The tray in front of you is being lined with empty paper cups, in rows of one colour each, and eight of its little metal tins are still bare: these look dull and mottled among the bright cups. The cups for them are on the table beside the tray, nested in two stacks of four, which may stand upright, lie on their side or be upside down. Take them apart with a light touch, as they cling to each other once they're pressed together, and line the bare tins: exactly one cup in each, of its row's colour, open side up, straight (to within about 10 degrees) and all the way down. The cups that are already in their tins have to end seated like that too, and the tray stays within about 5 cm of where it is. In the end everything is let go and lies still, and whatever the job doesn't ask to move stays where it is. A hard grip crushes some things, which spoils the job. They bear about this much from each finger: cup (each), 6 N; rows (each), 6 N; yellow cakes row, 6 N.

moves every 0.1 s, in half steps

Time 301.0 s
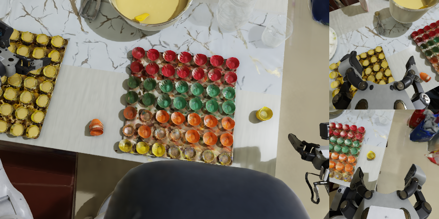C579 R600708276491560579600503509121e572692161 L410697333543556571585501447121e407687219

R490508507480492493481
R479516515463484488481
R462512536461478484470
R454520543459478484480e629478589
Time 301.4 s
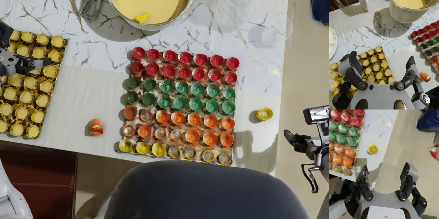C579 R596712278489578562599500517095e583693170 L410697333543556571585501447121e407687219

R447524549459478484470e636460604
R454530543457476480479
R456534544457476482477
R470540538457478478487e608382652
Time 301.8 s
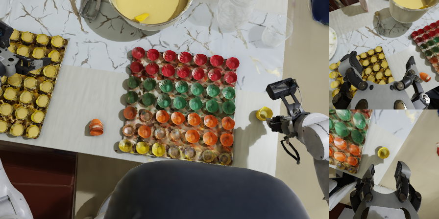C579 R581720287489595529594501534057e612678197 L410697333543556571585501447121e407687219

R486540531457480478493e568384652
R492540528455480477500e530390652
R507528522467484482500e508416617
R513516519477490485500e497442582
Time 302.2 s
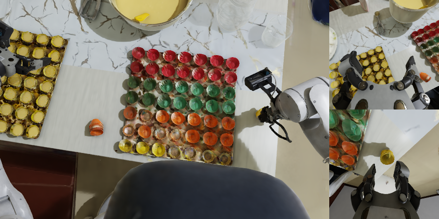C579 R579728290497600502589501545053e618662220 L410697333543556571585501447121e407687219

R509504515490496491500
R502498508
hold
hold
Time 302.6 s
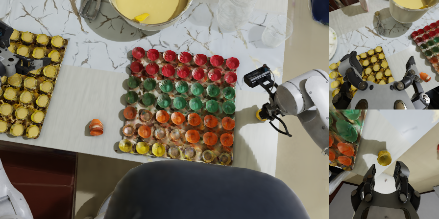C579 R579729292500600500589500546053e618659224 L410697333543556571585501447121e407687219

hold
R496508502
R494516502
R496522502500500500495
R498524500500500500495e504482508
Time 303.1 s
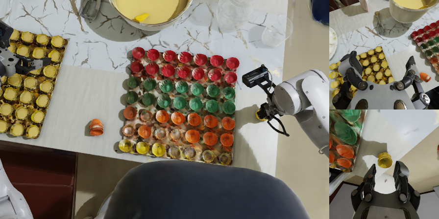C579 R578732292499600500589501546050e617659225 L410697333543556571585501447121e407687219

R498520500500500500495e507476510
R508508502
R506502502502500498495
R504500500500500500495
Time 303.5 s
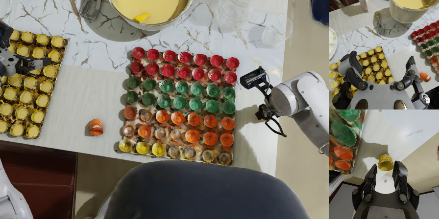C579 R578734292500600500589500547044e618656226 L410697333543556571585501447121e407687219

R504498500500500500495e508476506
R504498500500502500495e508472508
R508494502502502498495
R500496500500500500495
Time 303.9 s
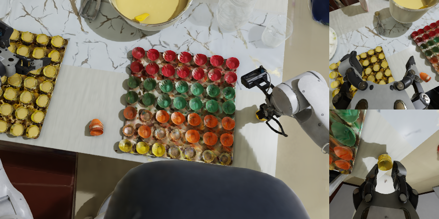C579 R579733292500600500589500546038e619654227 L410697333543556571585501447121e407687219

R500500498500500500495
R500500498500500500495e506474508
R498494498500500502495e507468510
R504486500500500500509
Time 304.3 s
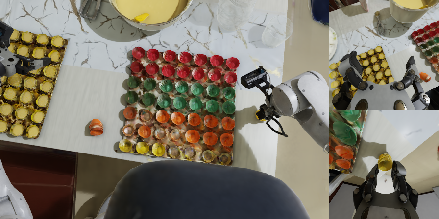C579 R578732292500600500588500547037e619651228 L410697333543556571585501447121e407687219

R502472500
R498462496
R479458477500496500500
R460462458500492500500e514464493
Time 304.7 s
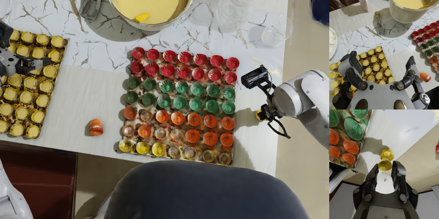C579 R576725289500600500588500548037e621648227 L410697333543556571585501447121e407687219

R438480430500490502500e512470493
R429494416500492500500
R419502401498490502500
R416504395498490502500
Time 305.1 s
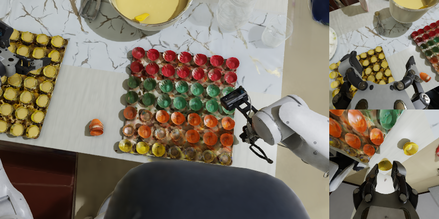C579 R561722273500600502585499553037e622646226 L410697333543556571585501447121e407687219

R423510402496490500500
R429514412496488502500
R449528437496488502500e487494525
R468544454496488500500e487492525
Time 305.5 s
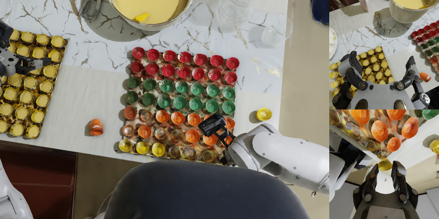C579 R548726259499600501581500559037e620648229 L410697333543556571585501447121e407687219

R491536477498494498500
R499528488498496500500
R502518492
R503510490e500488508
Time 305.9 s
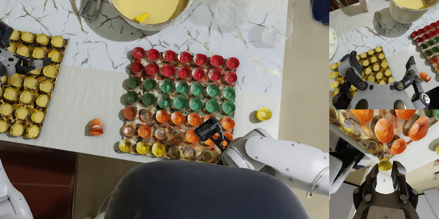C579 R547730258499600501579500561037e619648230 L410697333543556571585501447121e407687219

R502506492e500486508
R506504496
R504504494
R504504494
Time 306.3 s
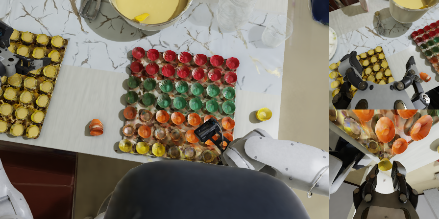C579 R547730258499600501579500561037e619647231 L410697333543556571585501447121e407687219

R502502496
hold
hold
hold
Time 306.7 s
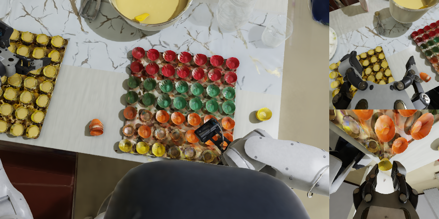C579 R548731257499600500579500561037e619647231 L410697333543556571585501447121e407687219

hold
R500508500
R500514502
R502520500
R500520498
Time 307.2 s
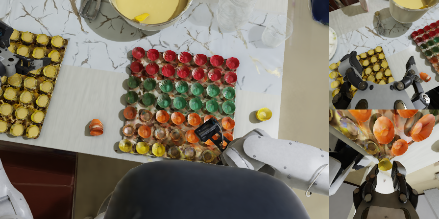C579 R548733258499600501579500561037e618648231 L410697333543556571585501447121e407687219

R500520496e495496510
R500520496e493494512
R504512500500500498514
R502506500500500498507
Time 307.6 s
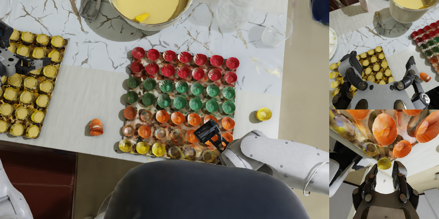C579 R548736257499600500579500561045e618647233 L410697333543556571585501447121e407687219

R500492502
R500480502
R506470508500500502500
R515466515502500502500
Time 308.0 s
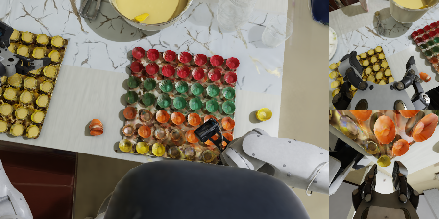C579 R548732258499600500579501562045e619645232 L410697333543556571585501447121e407687219

R536474538506502504500
R549484555506502504500
R564492568508504502505e522478471
R566496570508502504505
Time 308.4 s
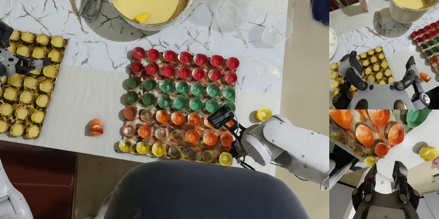C579 R557729269495600504578501562047e622641227 L410697333543556571585501447121e407687219

R568498570508504504506
R568500572508504502500
R568498570506502502500
R566498570506504504500
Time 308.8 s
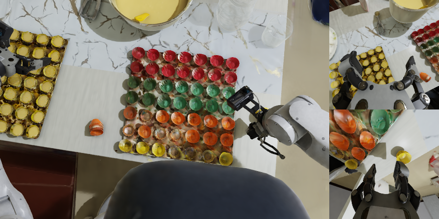C579 R570729283492599509578501562052e625640224 L410697333543556571585501447121e407687219

R559500561508504504500
R549504549508502504500e503512488
R532506530e502514492
R519512515
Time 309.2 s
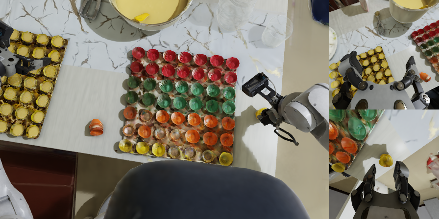C579 R577730292490599513579500561052e625641222 L410697333543556571585501447121e407687219

R508508504
R502504500
hold
hold
R500510498
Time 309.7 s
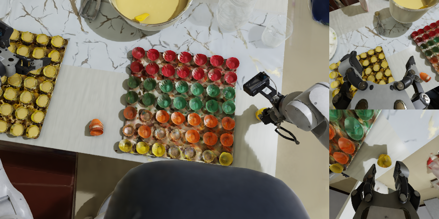C579 R579731292490599513579500561052e625641223 L410697333543556571585501447121e407687219

R498520498
R498524496500500500495
R498526494500500500495
R500520496500500500495
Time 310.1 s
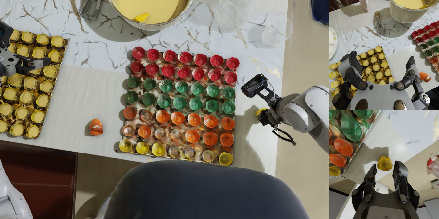C579 R578735292489598514579500561047e624642223 L410697333543556571585501447121e407687219

R502516496
R502508498500500500495
R500504498498500500495
R500500498498500500495
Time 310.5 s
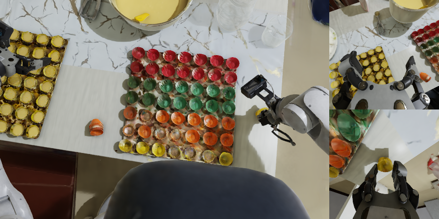C579 R578736292489598514579500561041e624643223 L410697333543556571585501447121e407687219

R500500498500500500495
R500498498500500500495
R502498498500500500495
R504496500500500500495
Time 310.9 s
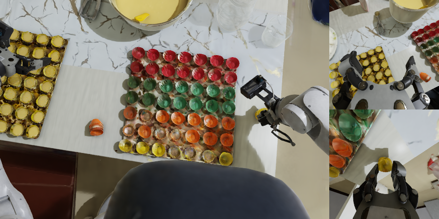C579 R578736292489598514579500562037e624643223 L410697333543556571585501447121e407687219

R504496500500500500495
R502490500500502500495
R502486498500502500509
R502472500
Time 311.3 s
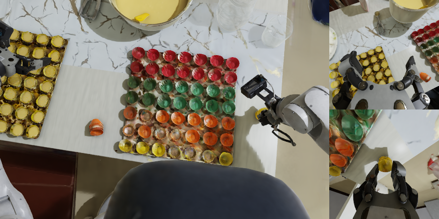C579 R578735292489598514579500561036e624642223 L410697333543556571585501447121e407687219

R502460498
R479456485
R458458468
R433476448
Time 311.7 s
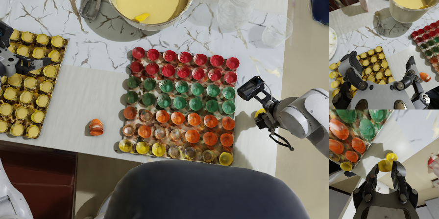C579 R571726287489598514580500560037e625641221 L410697333543556571585501447121e407687219

R421490442
R416500433e492528506
R412502431e487534513
R408504429
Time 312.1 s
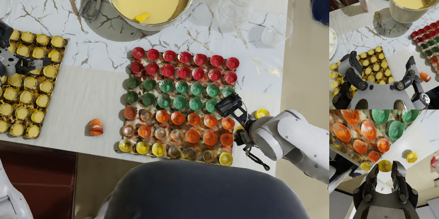C579 R557725277490598515580499560037e624644222 L410697333543556571585501447121e407687219

R410502431
R414504431
R415506435
R435522448
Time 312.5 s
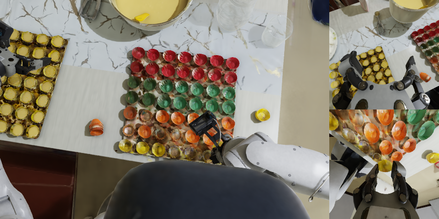C579 R540726265490598515580499559037e619649229 L410697333543556571585501447121e407687219

R454534461
R479534479
R493526490
R498514498
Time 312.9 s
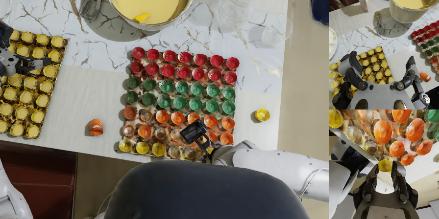C579 R535732260489598514579500561037e616653232 L410697333543556571585501447121e407687219

R498506496
hold
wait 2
R502510498
R502518500
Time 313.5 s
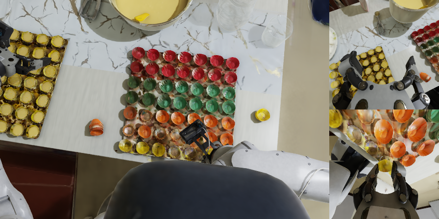C579 R535733260489598514579500561037e615654232 L410697333543556571585501447121e407687219

R502522498
R500522498
R500514498498498500514
R500508498498498500508
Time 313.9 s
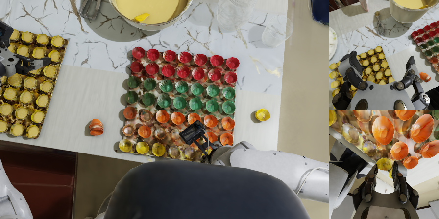C579 R535736260489598514579500561044e615655232 L410697333543556571585501447121e407687219

R500492500
R500482498
R510472509e509494490
R521468517e515490485
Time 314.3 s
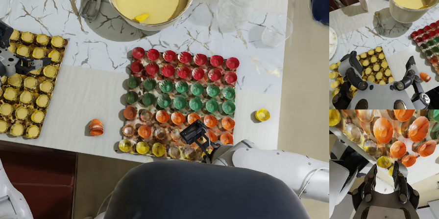C579 R535734260489599513578501562045e616654232 L410697333543556571585501447121e407687219

R542478532
R562488545
R589494565502504498505
R602496576502504498505
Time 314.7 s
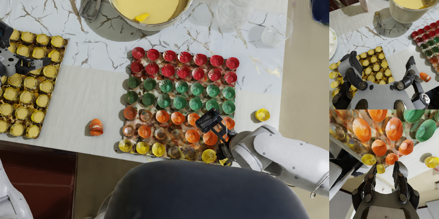C579 R548731269488598512578501563048e621649225 L410697333543556571585501447121e407687219

R612498582502506498506
R613498584502506498500
R604496576
R590496567e507500486
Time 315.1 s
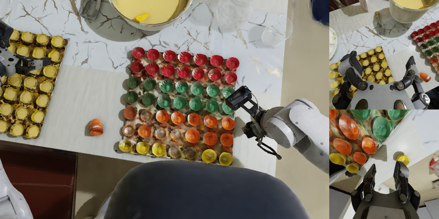C579 R568731285489598513578501562052e625646221 L410697333543556571585501447121e407687219

R571500554e502506492
R558508537
R537512520
R519512513
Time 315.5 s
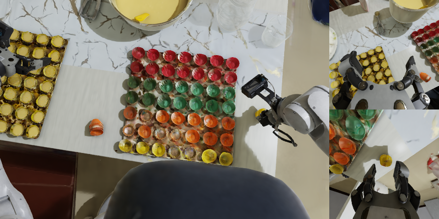C579 R578732292489598514579500561052e625646220 L410697333543556571585501447121e407687219

R506508504
hold
hold
hold
R500510500
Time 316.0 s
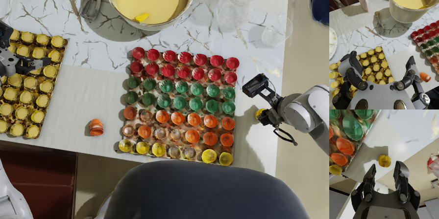C579 R578733292489598514579500561052e624647220 L410697333543556571585501447121e407687219

R500518502
R500522500498500500495
R500522500500500500495
R500518500500500500495
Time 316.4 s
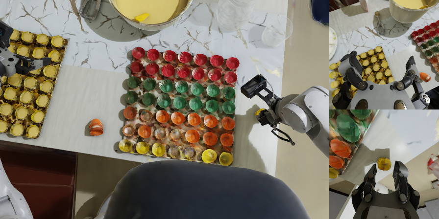C579 R578736293489598514579500561048e624648221 L410697333543556571585501447121e407687219

R500514498
R500506500500500500495
R500502498500500500495
R500498498500500500495
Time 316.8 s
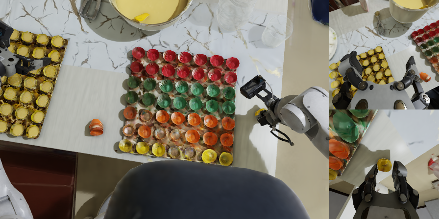C579 R578738292489598514579500561042e623648222 L410697333543556571585501447121e407687219

R500498500500500500495
R502498500500500500495
R504496500500500500495
R504496500500500500495
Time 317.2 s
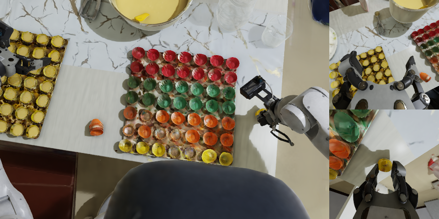C579 R578738292489598514579500561036e624648221 L410697333543556571585501447121e407687219

R502494500500500500495
R500490500500500500495
R500486502500500500495
R500472502500500500509
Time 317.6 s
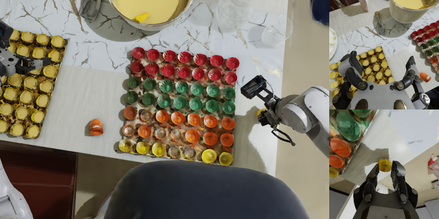C579 R578736292489599513579501561035e624648221 L410697333543556571585501447121e407687219

R498458502
R472454490502498500500
R451458477502494500500
R426476462500492500500
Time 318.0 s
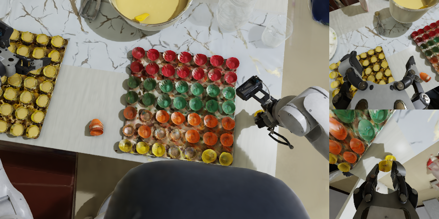C579 R572728288489599513578500563035e624646221 L410697333543556571585501447121e407687219

R414490457500494500500
R403500451500490502500
R403502447500490502500e481530523
R403502447498490500500e474532529
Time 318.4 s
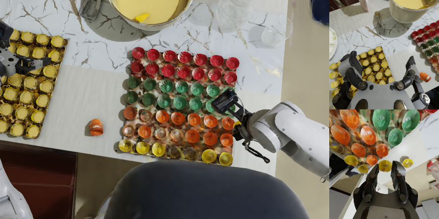C579 R554727279489599513575499566035e621649225 L410697333543556571585501447121e407687219

R399502446498490502500
R399502448500490502500
R401502446498490502500
R403502447498490502500
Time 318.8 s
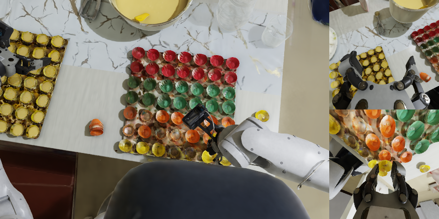C579 R535727270488599513572500569035e614655233 L410697333543556571585501447121e407687219

R405502449500490502500
R422512456500490500500e451510547
R440522467498490500500e458504540
R469522486500492500500
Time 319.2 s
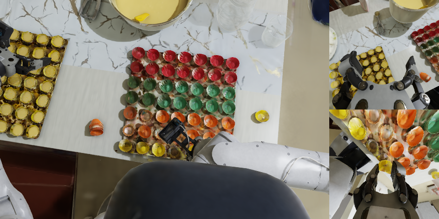C579 R522730262487599511568500573035e606657241 L410697333543556571585501447121e407687219

R486520495
R496512498
R496506496e498494506
R496502498
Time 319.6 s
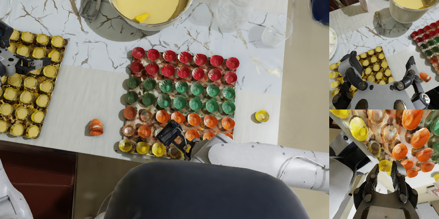C579 R521732261487599511567501574035e605658241 L410697333543556571585501447121e407687219

hold
hold
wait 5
R498508502
R498514504
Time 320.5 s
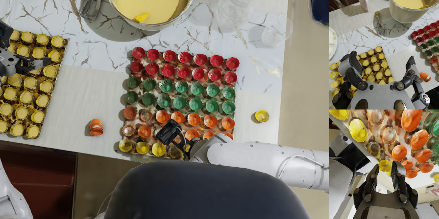C579 R520733262487598512568500574035e605658242 L410697333543556571585501447121e407687219

R498518500
R498520498
R498516496500498500514
R498508496500500500509
